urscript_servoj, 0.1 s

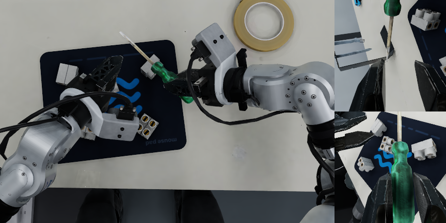R joints -51 -51 24 -2 99 69 -1, 280 -36 100, 18 77 -62, 56 -59 -58, 24. L joints -22 48 -27 -40 47 19 -47, 299 61 110, 71 -48 -52, -44 27 -86, 33. Camera 143 4 728, 14 -4 -99, -1 -100 4
servoj([-0.8852, -0.8838, 0.4136, -0.0310, 1.7277, 1.2086, -0.0185]) # right
rq_move(179) # right
servoj([-0.3776, 0.8416, -0.4630, -0.7011, 0.8268, 0.3390, -0.8165]) # left
rq_move(151) # left

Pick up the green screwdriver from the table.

servoj([-0.8830, -0.8804, 0.4071, -0.0310, 1.7277, 1.2141, -0.0202]) # right
rq_move(255) # right
servoj([-0.4230, 0.8198, -0.5119, -0.6908, 0.8754, 0.3408, -0.8328]) # left
rq_move(152) # left
